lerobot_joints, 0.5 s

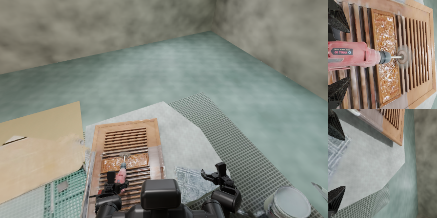R joints 19 -8 -27 -154 17 71 57, 375 -329 302, 78 22 -58, 28 -96 0, 95. L joints 24 1 11 -154 -14 84 -23, 333 302 188, 65 2 -76, 3 -100 0, 95. Camera -106 -18 1414, 68 -1 -73, -2 -100 0
{"right_j1.pos": 19.4, "right_j2.pos": -7.7, "right_j3.pos": -26.5, "right_j4.pos": -153.7, "right_j5.pos": 17.0, "right_j6.pos": 71.1, "right_j7.pos": 57.3, "right_grip.pos": 100, "left_j1.pos": 24.1, "left_j2.pos": 1.2, "left_j3.pos": 10.8, "left_j4.pos": -153.7, "left_j5.pos": -13.9, "left_j6.pos": 84.4, "left_j7.pos": -22.9, "left_grip.pos": 100}

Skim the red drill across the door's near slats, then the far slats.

{"right_j1.pos": 19.4, "right_j2.pos": -7.7, "right_j3.pos": -26.5, "right_j4.pos": -153.7, "right_j5.pos": 17.0, "right_j6.pos": 71.1, "right_j7.pos": 57.3, "right_grip.pos": 100, "left_j1.pos": 22.7, "left_j2.pos": 0.6, "left_j3.pos": 11.7, "left_j4.pos": -140.4, "left_j5.pos": -8.1, "left_j6.pos": 72.6, "left_j7.pos": -17.2, "left_grip.pos": 100}
